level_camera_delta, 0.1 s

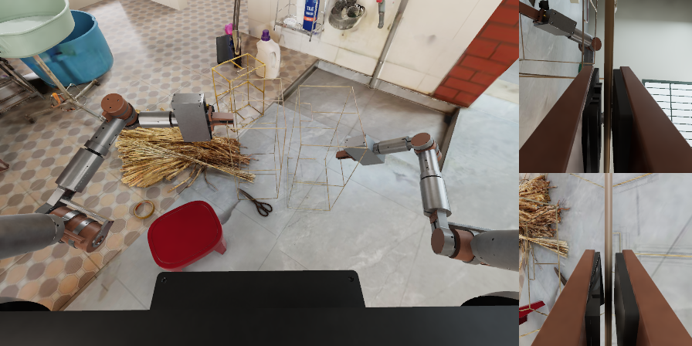R 331 718 574, -59 71 37, 75 66 -6, 5. L -89 458 502, 100 3 5, 2 -100 4, 5. Base. Camera 955, 0 83 56, 100 0 0

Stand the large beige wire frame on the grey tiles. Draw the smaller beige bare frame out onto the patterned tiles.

R502494498499501498495 L486446501500501499495 B500500500
